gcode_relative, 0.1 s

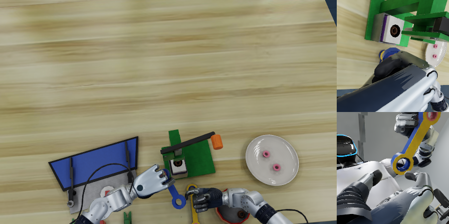R 190 -17 146, -27 63 73, 23 78 -58, 31, tips 13 72 136, 14 116 135, -1 78 86, -15 79 84, -29 84 78. L 241 59 186, 24 -49 -84, 31 -78 55, 15, tips -4 85 130, -7 113 131, 4 82 83, 18 84 81, 32 88 73. Camera 71 45 1030, 43 0 -90, -5 -100 -2

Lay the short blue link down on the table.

T1 G91 G1 X0.1 Y-0.1 Z-0.4 A0.0 B0.0 C0.0 S32.5
T2 G91 G1 X-1.7 Y-6.1 Z1.8 A-0.4 B-1.9 C-3.6 S0.0
